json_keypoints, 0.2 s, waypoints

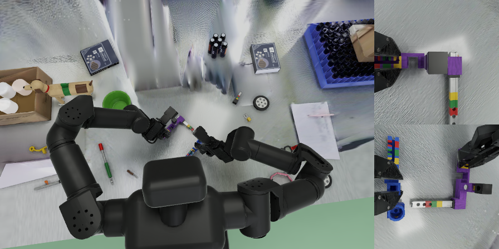R 307 -108 70, 35 36 -87, 74 -67 2, 20. L 374 60 30, 19 -18 -97, -70 -71 -1, 20. Camera 43 -41 1224, 30 -1 -96, -4 -100 -1
{"right": {"points": [264.7, -150.4, 173.6, 292.1, -94.3, 69.2, 321.6, -121.3, 70.1]}, "left": {"points": [350.7, 81.8, 145.7, 359.7, 46.2, 29.7, 387.8, 74.8, 30.0]}}

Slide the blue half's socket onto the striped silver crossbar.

{"right": {"points": [263.2, -140.2, 169.2, 298.4, -90.0, 65.6, 312.8, -103.9, 65.7]}, "left": {"points": [350.6, 81.8, 145.7, 366.7, 53.3, 29.8, 380.7, 67.6, 30.0]}}
